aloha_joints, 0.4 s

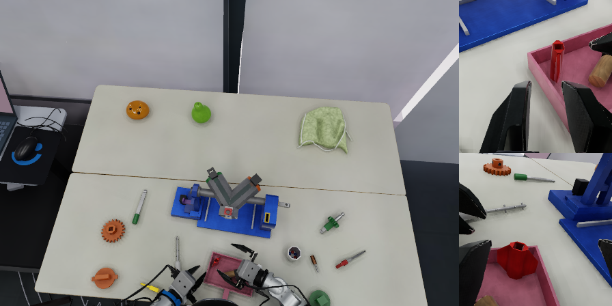R joints -14 -44 43 -14 22 -9 17, 229 -2 71, 46 87 -17, 88 -44 16, 81. L joints 22 52 -24 -41 -23 7 3, 191 74 53, 73 -57 -38, -63 -78 -4, 23. Camera 39 -18 1109, 47 3 -88, 6 -100 0
[0.377, 0.900, -0.418, -0.717, -0.400, 0.126, 0.052, 0.28, -0.251, -0.760, 0.758, -0.242, 0.379, -0.163, 0.294, 0.99]

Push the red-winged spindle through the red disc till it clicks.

[0.409, 0.884, -0.455, -0.692, -0.366, 0.078, 0.044, 0.28, -0.251, -0.760, 0.758, -0.242, 0.379, -0.163, 0.294, 1.00]
